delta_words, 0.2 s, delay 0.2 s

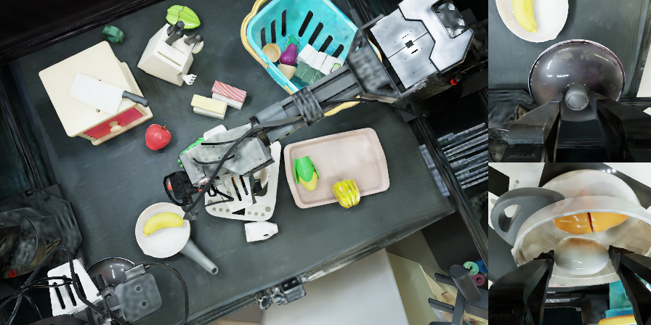R 18 635 70, 34 94 10, -33 2 94, 55. L -222 547 -158, 0 100 0, 41 0 -91, 26. Camera 714, 1 99 12, 100 -1 0

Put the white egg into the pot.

R near 1 tipaway 0 open 6 L right 0 close 26
